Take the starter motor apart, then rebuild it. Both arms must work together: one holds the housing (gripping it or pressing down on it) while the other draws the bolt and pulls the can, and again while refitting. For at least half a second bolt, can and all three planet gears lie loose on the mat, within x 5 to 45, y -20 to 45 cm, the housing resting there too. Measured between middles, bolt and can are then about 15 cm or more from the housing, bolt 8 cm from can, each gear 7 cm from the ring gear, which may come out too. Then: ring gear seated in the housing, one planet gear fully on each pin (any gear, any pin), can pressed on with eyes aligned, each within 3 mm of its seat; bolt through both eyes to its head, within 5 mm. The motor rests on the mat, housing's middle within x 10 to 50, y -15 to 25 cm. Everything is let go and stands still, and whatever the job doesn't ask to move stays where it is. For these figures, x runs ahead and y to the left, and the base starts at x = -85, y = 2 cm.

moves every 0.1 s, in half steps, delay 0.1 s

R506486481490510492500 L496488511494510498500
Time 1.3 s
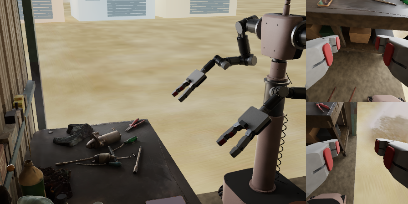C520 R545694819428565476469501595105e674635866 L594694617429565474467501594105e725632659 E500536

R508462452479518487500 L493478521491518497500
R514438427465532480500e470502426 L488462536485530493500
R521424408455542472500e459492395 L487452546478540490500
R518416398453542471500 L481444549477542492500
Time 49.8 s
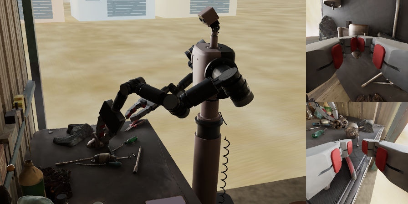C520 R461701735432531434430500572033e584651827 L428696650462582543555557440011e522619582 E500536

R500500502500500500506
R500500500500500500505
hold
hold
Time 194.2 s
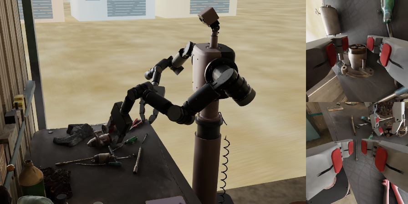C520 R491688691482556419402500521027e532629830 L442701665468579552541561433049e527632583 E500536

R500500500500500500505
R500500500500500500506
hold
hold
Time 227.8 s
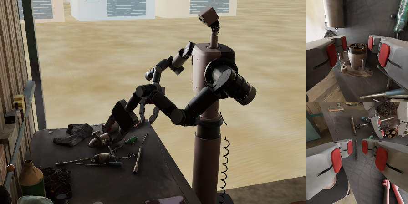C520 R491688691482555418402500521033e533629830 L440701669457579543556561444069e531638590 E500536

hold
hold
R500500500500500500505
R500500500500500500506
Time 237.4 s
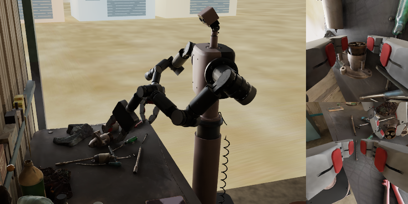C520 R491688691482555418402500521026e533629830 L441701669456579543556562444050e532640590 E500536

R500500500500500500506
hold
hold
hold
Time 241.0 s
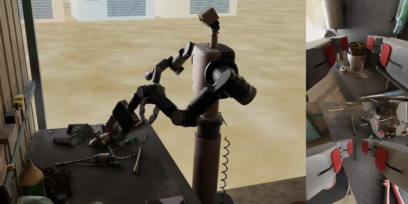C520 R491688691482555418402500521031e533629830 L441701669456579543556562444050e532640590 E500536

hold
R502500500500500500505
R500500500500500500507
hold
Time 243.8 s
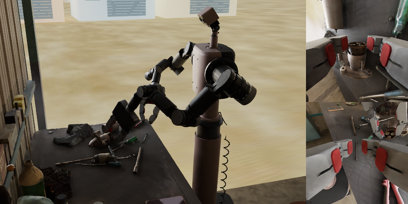C520 R491688691482555418402500521033e533629830 L441701669456579543556562444050e532640590 E500536

hold
hold
hold
hold
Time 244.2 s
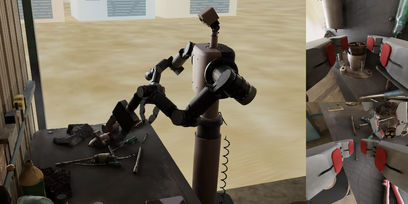C520 R491688691482555418402500521026e533629830 L441701669456579543556562444050e532640590 E500536

R500500500500500500506
R500500500500500500506
hold
hold
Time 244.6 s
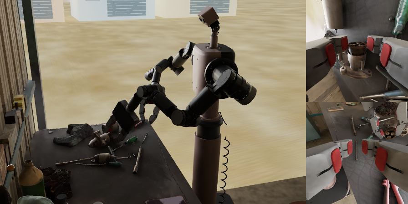C520 R491688691482555418402500521033e533629830 L441701669456579543556562444050e532640590 E500536

hold
hold
R500502500500500500506
R500500502500500500506
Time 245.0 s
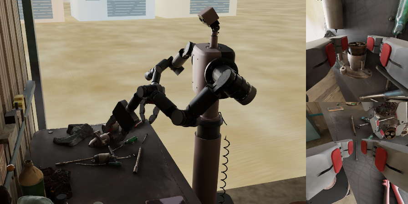C520 R491688691482555418402500521029e533629830 L441701669456579543556562444050e532640590 E500536

R500500500
L504500504
L507500509
L507500509
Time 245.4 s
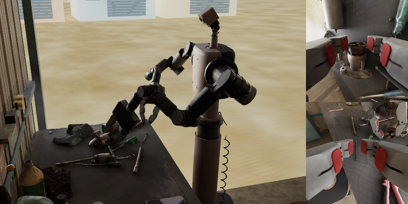C520 R491688691482555418402500521027e533629830 L441701669456579543556562444050e532640590 E500536

R500500500500500500506 L507500509
R500500500500500500505 L509500509
L509500509
L505500506
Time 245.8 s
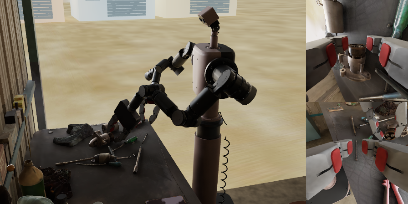C520 R491688691482555418402500521032e533629830 L443701671456579543556561444050e533640591 E500536

hold
hold
R500500500500500500506
R500500500500500500506
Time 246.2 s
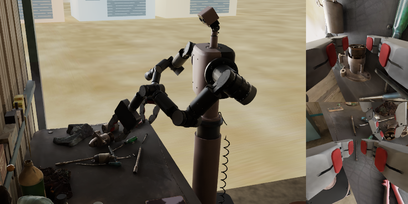C520 R491688691482555418402500521030e533629830 L444701672456579543556561444049e533641592 E500536

hold
hold
hold
hold
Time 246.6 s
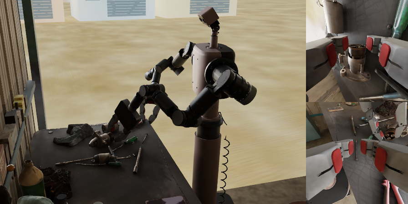C520 R491688691482555418402500521025e533629830 L444701672456579543556561444049e533641592 E500536

R500500500500500500506
R500500500500500500505
hold
hold
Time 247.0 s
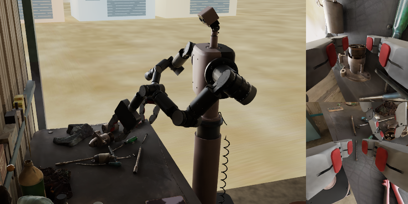C520 R491688691482555418402500521033e533629830 L444701672456579543556561444049e533641592 E500536

hold
hold
R500500500500500500505
R500500500500500500506
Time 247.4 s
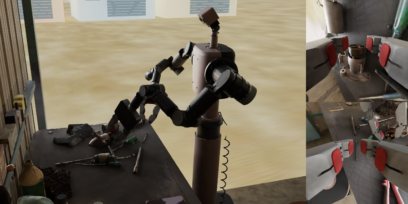C520 R491688691482555418402500521026e533629830 L444701672456579543556561444049e533641592 E500536

hold
hold
hold
hold
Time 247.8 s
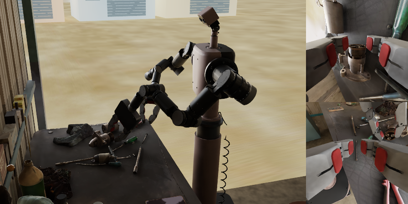C520 R491688691482555418402500521026e533629830 L444701672456579543556561444049e533641592 E500536

R500500500500500500506
R500500500500500500506
hold
hold
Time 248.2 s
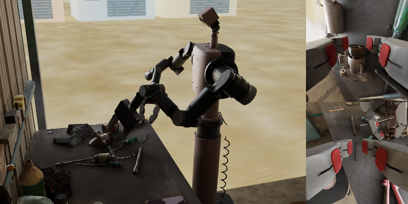C520 R491688691482555418402500521033e533629830 L444701672456579543556561444049e533641592 E500536

hold
hold
R500502500500500500505
R500502500500500500506
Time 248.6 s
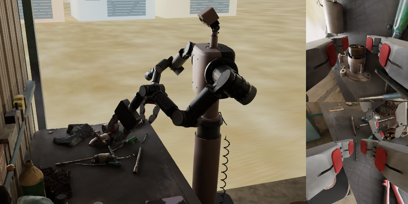C520 R491688691482555418402500521026e533629830 L444701672456579543556561444049e533641592 E500536

hold
hold
hold
hold
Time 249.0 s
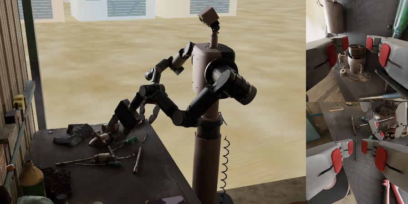C520 R491688691482555418402500521029e533629830 L444701672456579543556561444049e533641592 E500536

hold
R500500500500500500506
R500500500500500500506
hold
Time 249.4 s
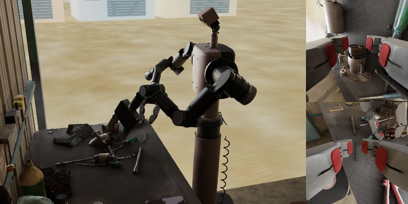C520 R491688691482555418402500521033e533629830 L444701672456579543556561444049e533641592 E500536

hold
hold
hold
hold
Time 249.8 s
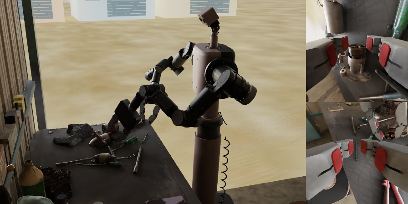C520 R491688691482555418402500521026e533629830 L444701672456579543556561444049e533641592 E500536

R500500500500500500506
R500500500500500500506
hold
hold
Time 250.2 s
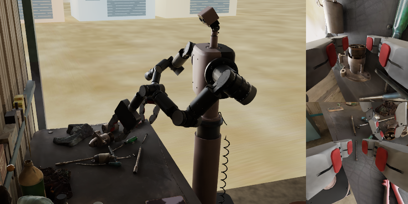C520 R491688691482555418402500521033e533629830 L444701672456579543556561444049e533641592 E500536

hold
hold
R502500500500500500505
R500500500500500500506
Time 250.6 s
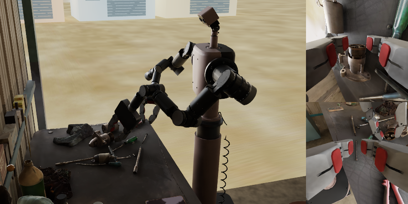C520 R491688691482555418402500521030e533629830 L444701672456579543556561444049e533641592 E500536

hold
hold
hold
hold
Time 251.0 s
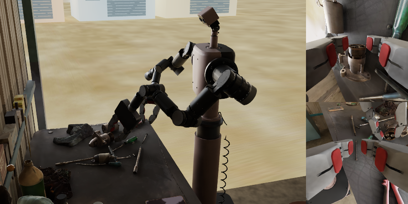C520 R491688691482555418402500521027e533629830 L444701672456579543556561444049e533641592 E500536

R500500500500500500505
R502500500500500500506
hold
hold
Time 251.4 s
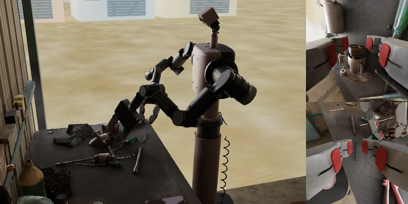C520 R491688691482555418402500521033e533629830 L444701672456579543556561444049e533641592 E500536

hold
hold
hold
R500502500500500500506
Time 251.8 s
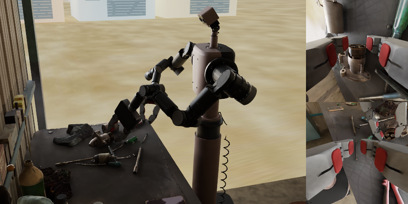C520 R491688691482555418402500521028e533629830 L444701672456579543556561444049e533641592 E500536

hold
hold
hold
hold
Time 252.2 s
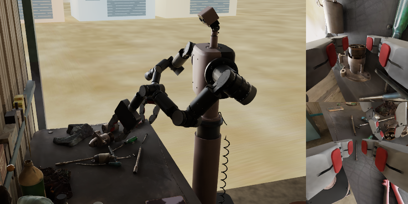C520 R491688691482555418402500521028e533629830 L444701672456579543556561444049e533641592 E500536

hold
R500500500500500500506
R500500500500500500505
hold
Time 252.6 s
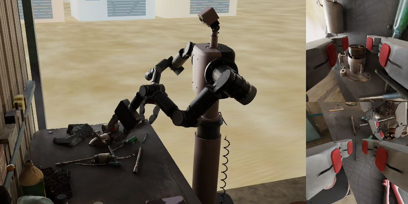C520 R491688691482555418402500521033e533629830 L444701672456579543556561444049e533641592 E500536

hold
hold
hold
R500500500500500500506
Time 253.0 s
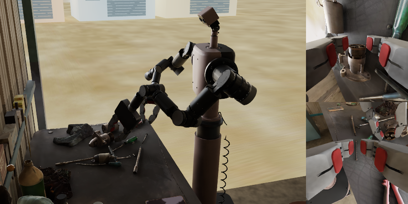C520 R491688691482555418402500521026e533629830 L444701672456579543556561444049e533641592 E500536

R498500500500500500506
hold
hold
hold
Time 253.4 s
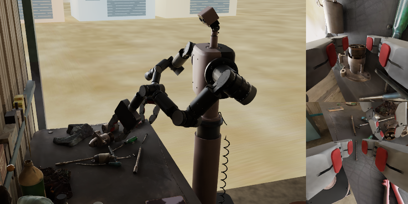C520 R491688691482555418402500521032e533629830 L444701672456579543556561444049e533641592 E500536

hold
R500500500500500500505
R500500500500500500506
hold
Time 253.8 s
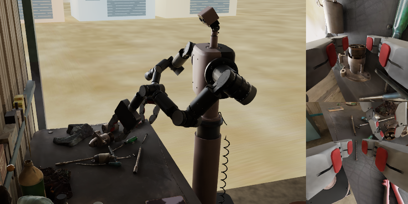C520 R491688691482555418402500521033e533629830 L444701672456579543556561444049e533641592 E500536

hold
hold
hold
hold
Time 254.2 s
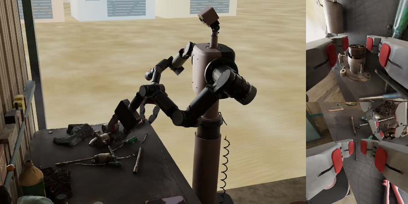C520 R491688691482555418402500521025e533629830 L444701672456579543556561444049e533641592 E500536

R500502500500500500507
R500500500500500500506
hold
hold
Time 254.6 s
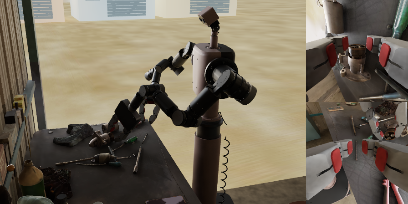C520 R491688691482555418402500521031e533629830 L444701672456579543556561444049e533641592 E500536

hold
hold
R500500500500500500506
hold
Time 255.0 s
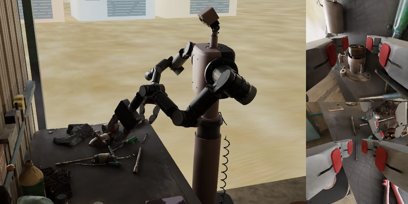C520 R491688691482555418402500521031e533629830 L444701672456579543556561444049e533641592 E500536

hold
hold
hold
hold
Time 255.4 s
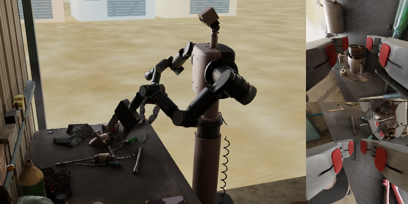C520 R491688691482555418402500521026e533629830 L444701672456579543556561444049e533641592 E500536

R500500500500500500506
R500502500500500500505
hold
hold
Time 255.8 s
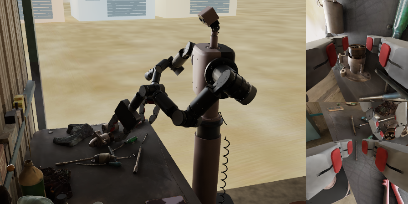C520 R491688691482555418402500521032e533629830 L444701672456579543556561444049e533641592 E500536

hold
hold
R502500500500500500506
R500500500500500500506
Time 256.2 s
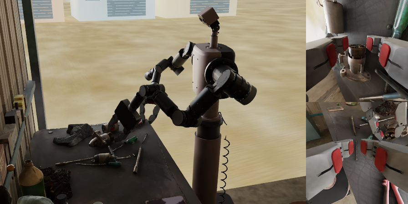C520 R491688691482555418402500521029e533629830 L444701672456579543556561444049e533641592 E500536

hold
hold
hold
L502498498500500500516
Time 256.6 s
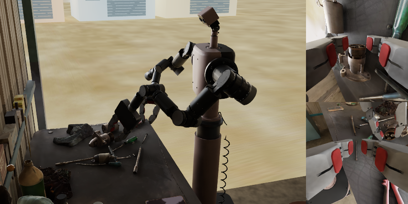C520 R491688691482555418402500521027e532629830 L444701672456579543556561444049e533640592 E500536

L502496498500500500516
R500500500500500500507 L496500498495500494500
R500500500500500500505 L490502495489500489500
L488496497491500491500
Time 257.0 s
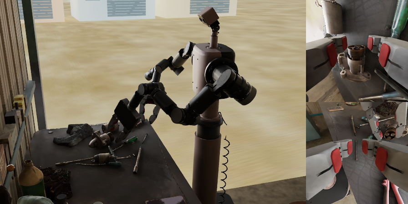C520 R491688691482555418402500521033e532629830 L444701672459581541558558443064e531637593 E500536

L488496499493500493500
L494500501
L496500502
R500500500500500500506 L498504502e493492489
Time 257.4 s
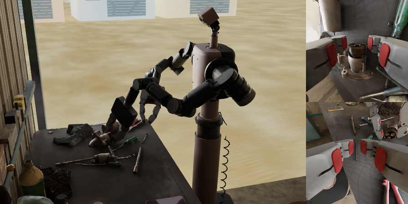C520 R491688691482555418402500521027e533629830 L442701671463585537560553440064e527629598 E500536

R500500500500500500505 L498504502e493492489
L496504500
L498504500
hold
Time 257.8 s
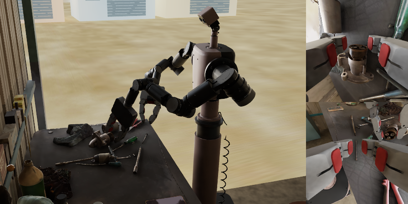C520 R491688691482555418402500521029e533629830 L442702672463585538561553440064e526628597 E500536

hold
R500500500500500500506
R500502500500500500506
hold
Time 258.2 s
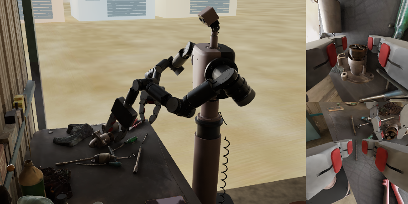C520 R491688691482555418402500521033e533629830 L442702672463585538561553440064e526628597 E500536

hold
hold
hold
R500500500500500500506
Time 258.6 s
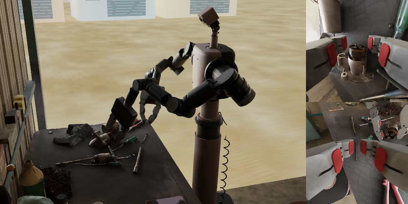C520 R491688691482555418402500521024e533629830 L442702672463585538560553440064e526628597 E500536

R500500500500500500506
hold
hold
hold
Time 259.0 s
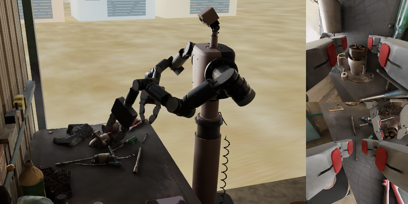C520 R491688691482555418402500521029e533629830 L442702672463585538560553440064e526628597 E500536

hold
R500500502500500500506
R500500500500500500505
hold
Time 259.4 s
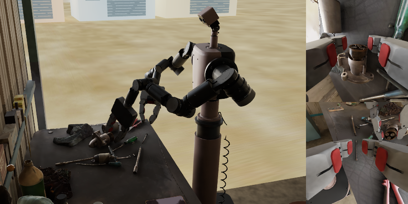C520 R491688691482555418402500521033e533629830 L442702672463585538560553440064e526628597 E500536

hold
hold
hold
R500500500500500500506
